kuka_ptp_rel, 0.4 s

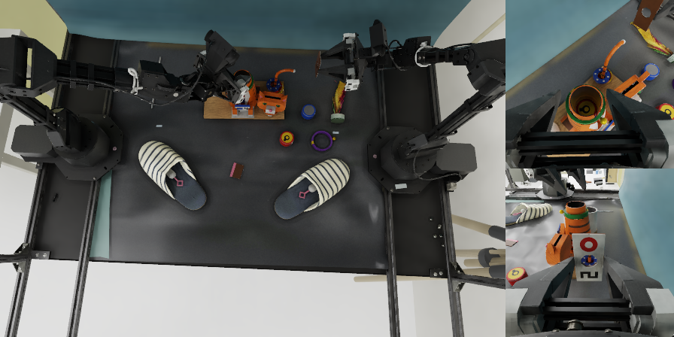R joints -76 5 53 95 77 -149, 228 -204 150, -4 99 -15, 100 4 1, 35. L joints 10 3 27 69 32 -89, 179 22 177, 59 -55 -59, -68 -73 0, 56. Camera -269 -23 943, 23 0 -97, 4 -100 1

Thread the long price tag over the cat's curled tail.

R: PTP_REL {A1 2.22, A2 5.09, A3 -0.28, A4 2.94, A5 -0.28, A6 -5.24}
R: GRIP(22.7)
L: GRIP(55.8)
